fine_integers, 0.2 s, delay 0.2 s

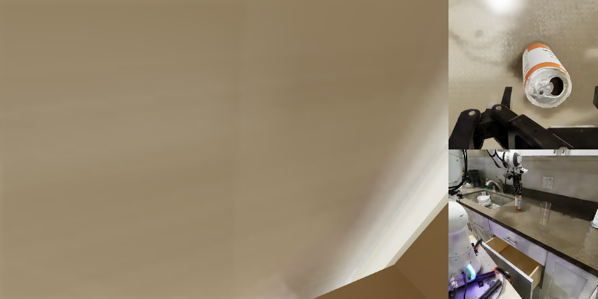R 582 278 151, 3 0 -100, 29 96 1, 87. Camera 294 -947 997, 14 81 -58, 99 -17 0
58219,27761,15109,4581,30761,72,8737

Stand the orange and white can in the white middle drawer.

58215,27720,13215,4554,30729,97,8723
